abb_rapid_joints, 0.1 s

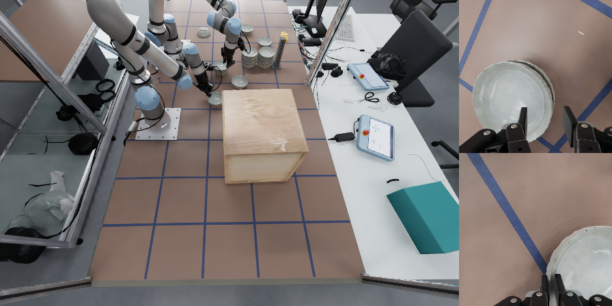R joints 113 -90 147 -159 -104 -38, 305 -168 50, 26 -14 -95, 83 -47 30, 10. L joints -116 -110 -100 -73 98 -59, 422 58 113, -15 24 -96, 51 -82 -28, 40. Camera 415 -1128 997, 2 48 -88, 100 -1 2
T_ROB_R: MoveAbsJ [113.0,-90.3,147.3,-158.6,-104.4,-38.2], vmax, fine, tool0;
T_ROB_R: g_MoveTo 10.3;
T_ROB_L: MoveAbsJ [-116.5,-109.9,-100.3,-73.2,97.9,-59.0], vmax, fine, tool0;
T_ROB_L: g_MoveTo 39.8;

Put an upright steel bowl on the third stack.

T_ROB_R: MoveAbsJ [113.0,-92.4,146.3,-154.9,-104.2,-38.3], vmax, fine, tool0;
T_ROB_R: g_MoveTo 0.0;
T_ROB_L: MoveAbsJ [-108.3,-103.9,-100.6,-72.5,98.4,-57.9], vmax, fine, tool0;
T_ROB_L: g_MoveTo 39.6;
